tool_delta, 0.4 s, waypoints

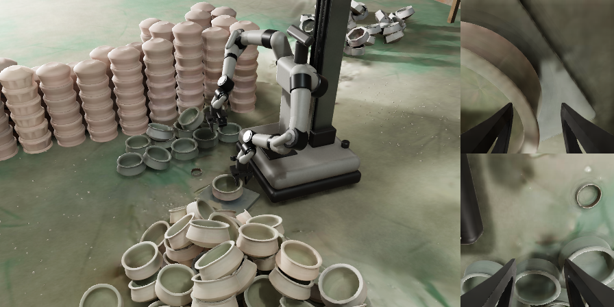R -70 1097 1817, -1 100 0, -94 -1 -34, 44. L 52 1262 1593, -3 100 -1, 94 3 34, 44. Camera 1334, 0 56 83, 100 0 0

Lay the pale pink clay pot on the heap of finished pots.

R500500500500500500501 L502497506501501500481
